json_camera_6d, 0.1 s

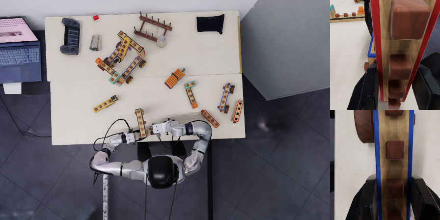R -4 98 1442, -29 7 95, -18 -98 2, 31. L -118 140 1405, 94 -19 27, 21 98 -4, 31. Camera 1505, 0 -5 -100
{"right": {"position": [-0.004, 0.098, 1.442], "rotation": [-0.939, 0.165, -0.301, -0.180, -0.983, 0.021], "gripper": 0.031}, "left": {"position": [-0.118, 0.140, 1.405], "rotation": [0.258, -0.098, -0.961, 0.208, 0.977, -0.043], "gripper": 0.031}}

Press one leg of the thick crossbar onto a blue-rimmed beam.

{"right": {"position": [-0.004, 0.115, 1.442], "rotation": [-0.940, 0.170, -0.297, -0.191, -0.980, 0.045], "gripper": 0.000}, "left": {"position": [-0.118, 0.139, 1.405], "rotation": [0.259, -0.097, -0.961, 0.207, 0.977, -0.043], "gripper": 0.000}}
